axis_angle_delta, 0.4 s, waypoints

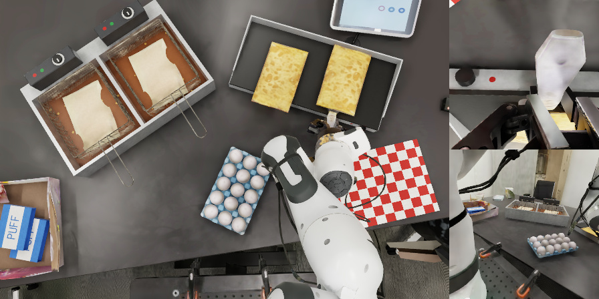R 666 -276 65, 57 -20 -80, 31 95 -2, 32. Camera 451 -1 1072, 13 5 -99, 1 -100 -5

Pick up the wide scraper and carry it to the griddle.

position: -0.3 0.2 0.0; rotation: 0.11 0.98 0.15 0.4; gripper: 5.6
